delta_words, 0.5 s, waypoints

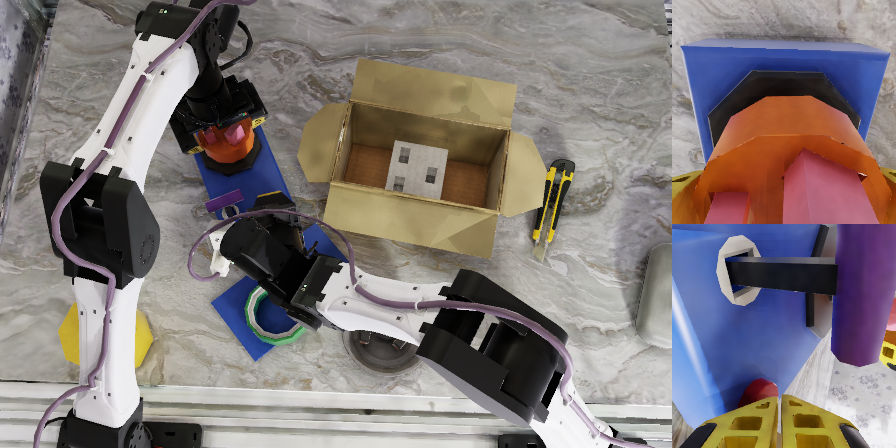R -116 863 354, -22 50 84, -10 -86 50, 0. L -187 838 459, 4 100 0, 90 -3 44, 78. Camera 935, -2 94 35, 100 2 0

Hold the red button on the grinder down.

R right 1 down 8 near 2 tipnear 1 ccw 1 tipright 1 L left 1 down 7 near 4 tipnear 3 cw 27 close 40
